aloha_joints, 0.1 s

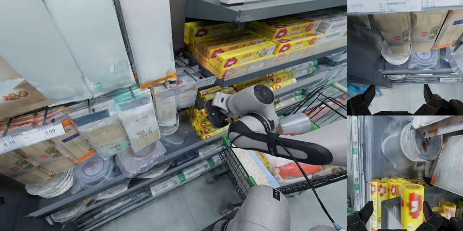R joints 35 -42 -67 -154 -53 157 -83, 473 -477 276, 56 3 -83, 83 4 56, 89. L joints 7 -64 3 -162 -3 128 11, 353 352 407, 50 -1 -86, -2 -100 0, 89. Camera 68 -83 856, 62 -27 -74, -41 -91 -1
[0.128, -1.117, 0.055, -2.828, -0.053, 2.227, 0.194, 0.99, 0.618, -0.740, -1.170, -2.681, -0.924, 2.737, -1.448, 1.00]

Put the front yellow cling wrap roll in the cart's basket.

[0.128, -1.117, 0.055, -2.828, -0.053, 2.227, 0.194, 1.00, 0.564, -0.691, -1.103, -2.717, -0.956, 2.797, -1.333, 1.00]
